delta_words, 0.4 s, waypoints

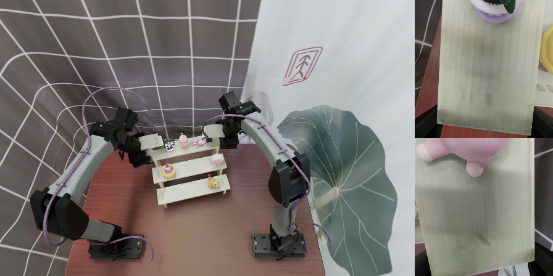R 47 788 486, -31 94 14, -15 -19 97, 66. L -235 775 417, 32 93 19, 31 8 -95, 67. Camera 994, -1 85 53, 100 1 0

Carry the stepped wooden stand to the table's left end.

R left 161 up 15 near 40 tipaway 1 cw 12 close 40 L left 167 up 7 away 20 tipaway 2 cw 12 tipright 1 close 41
